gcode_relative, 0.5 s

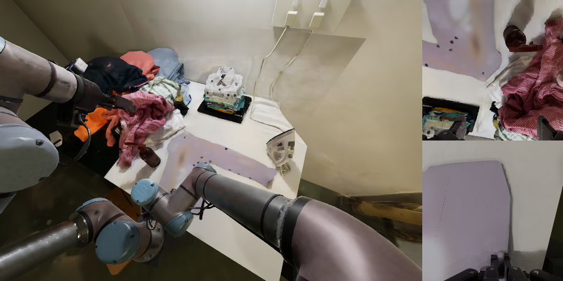R 148 260 22, 1 1 -100, -100 6 -1, 9. L 379 396 424, 49 -1 -87, 2 100 0, 88. Camera 84 1 757, 51 18 -84, 19 -98 -10

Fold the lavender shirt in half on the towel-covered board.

T1 G91 G1 X39.3 Y-11.1 Z96.2 A7.0 B2.8 C-3.1 S0.0
